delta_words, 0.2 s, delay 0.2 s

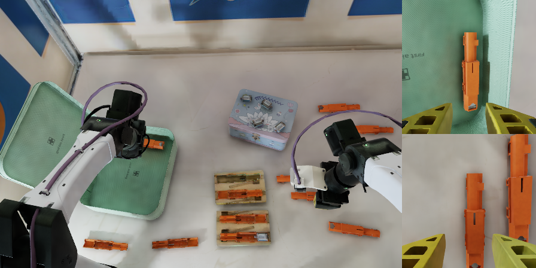R 221 799 227, -23 97 -1, 9 3 100, 37. L -253 756 375, -11 92 38, 17 -36 92, 27. Camera 856, -8 89 46, 100 10 0

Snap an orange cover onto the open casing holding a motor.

R right 5 down 3 away 2 tipaway 1 tipright 2 open 1 L close 1
